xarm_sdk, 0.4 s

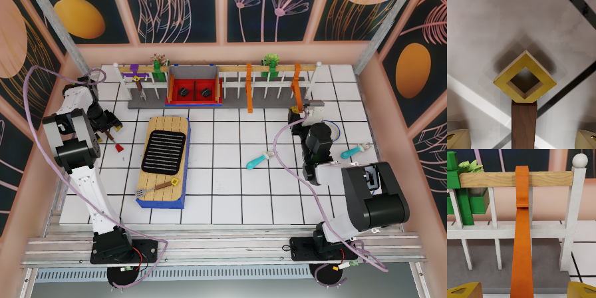R 410 -268 165, 99 -1 -10, -1 -100 0, 48. L 422 428 13, 0 0 -100, 66 -75 0, 55. Camera -164 1 945, 48 0 -88, -1 -100 0
right.set_servo_cartesian([410.3, -268.3, 165.2, 179.5, -84.2, -0.2])
right.set_gripper_position(439)
left.set_servo_cartesian([421.5, 427.7, 13.3, -179.8, 0.0, 41.2])
left.set_gripper_position(501)

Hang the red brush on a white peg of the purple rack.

right.set_servo_cartesian([410.3, -268.3, 165.2, 179.3, -84.2, 0.0])
right.set_gripper_position(441)
left.set_servo_cartesian([422.3, 427.9, 13.9, -179.9, -0.2, 41.2])
left.set_gripper_position(140)
